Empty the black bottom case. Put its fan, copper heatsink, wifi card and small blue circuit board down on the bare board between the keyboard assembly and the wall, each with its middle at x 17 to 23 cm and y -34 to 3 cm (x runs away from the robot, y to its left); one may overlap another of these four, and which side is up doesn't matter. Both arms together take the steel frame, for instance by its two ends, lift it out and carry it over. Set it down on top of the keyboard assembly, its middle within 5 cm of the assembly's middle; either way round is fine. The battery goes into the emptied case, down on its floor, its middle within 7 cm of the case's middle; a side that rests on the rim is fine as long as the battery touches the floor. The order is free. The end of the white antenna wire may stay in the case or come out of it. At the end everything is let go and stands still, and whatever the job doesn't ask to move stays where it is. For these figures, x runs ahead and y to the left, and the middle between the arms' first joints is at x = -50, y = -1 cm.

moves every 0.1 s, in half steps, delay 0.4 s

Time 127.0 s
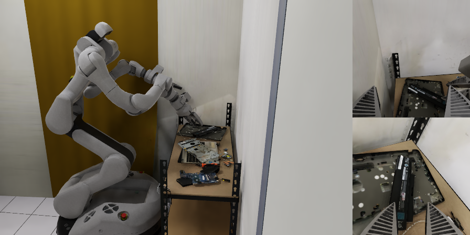C520 R532689738560576525569466436050e442633654 L503646778590541483481501402118e351635771

hold
hold
hold
hold
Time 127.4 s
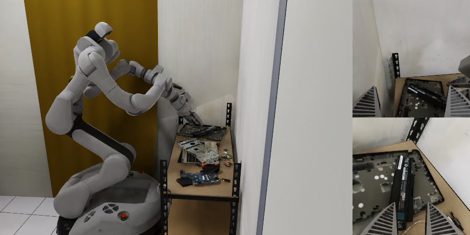C520 R532689738560576525569466436050e442633654 L503646778590541483481501402118e351635771

hold
hold
hold
hold
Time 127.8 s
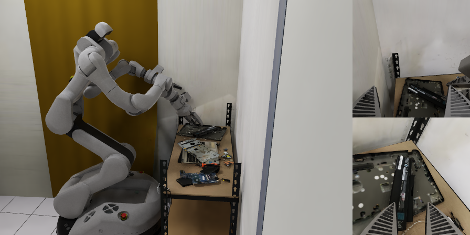C520 R532689738560576525569466436050e442633654 L503646778590541483481501402118e351635771

done
